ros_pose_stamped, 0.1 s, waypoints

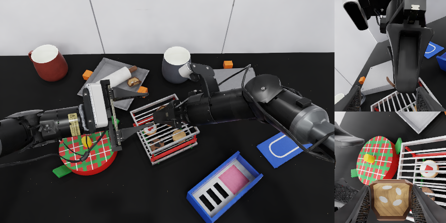R 321 -30 158, 23 77 -59, 49 -62 -62, 40. L 319 14 182, 31 -94 -16, -85 -20 -49, 58. Camera 16 -37 628, 56 0 -83, 1 -100 0
right_pose: {position: {x: 0.3208, y: -0.0302, z: 0.1577}, orientation: {x: -0.875, y: -0.180, z: -0.214, w: 0.396}}
right_gripper: {position: 0.0400}
left_pose: {position: {x: 0.3188, y: 0.0140, z: 0.1815}, orientation: {x: 0.484, y: -0.590, z: 0.604, w: 0.232}}
left_gripper: {position: 0.0577}

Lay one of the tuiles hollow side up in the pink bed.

right_pose: {position: {x: 0.2554, y: -0.1344, z: 0.1026}, orientation: {x: -0.940, y: -0.285, z: -0.105, w: 0.156}}
right_gripper: {position: 0.0386}
left_pose: {position: {x: 0.4379, y: 0.0521, z: 0.1418}, orientation: {x: 0.675, y: -0.499, z: 0.544, w: 0.009}}
left_gripper: {position: 0.0583}
